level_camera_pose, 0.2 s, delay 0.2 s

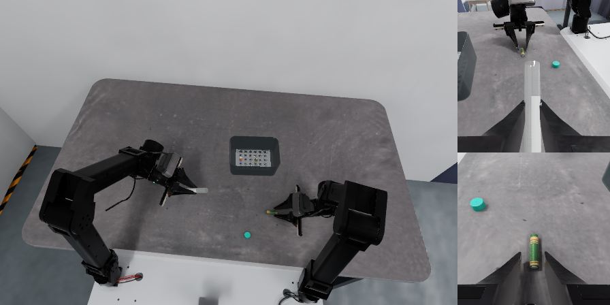R 194 925 343, -82 57 9, 11 0 99, 26. L -95 827 380, 88 41 -23, -26 1 -97, 16. Camera 942, 2 84 54, 100 -3 0
R549731336418557509511500599026 L476707345588541477474501403016

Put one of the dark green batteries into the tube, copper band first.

R549734336419557509510500599023 L476707345588541477474501403000
